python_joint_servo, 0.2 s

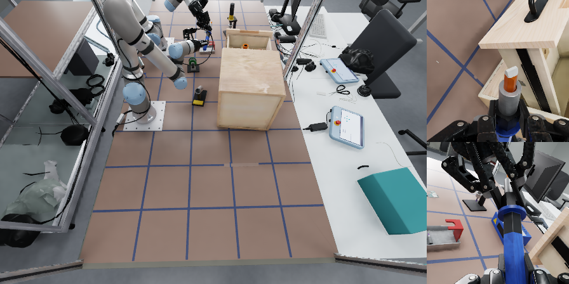R joints 106 -79 140 -218 -55 -41, 413 40 262, 57 76 -31, 80 -41 44, 23. L joints -87 -68 -138 -23 57 -55, 433 118 299, 58 -50 -64, 44 -46 77, 27. Camera 424 -1124 996, 2 48 -88, 100 -2 2
right.servo_j([1.845, -1.386, 2.450, -3.809, -0.954, -0.717])
right.gripper.move(0.023)
left.servo_j([-1.511, -1.189, -2.404, -0.396, 0.989, -0.962])
left.gripper.move(0.027)

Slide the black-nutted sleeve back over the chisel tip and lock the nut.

right.gripper.move(0.000)
left.gripper.move(0.046)
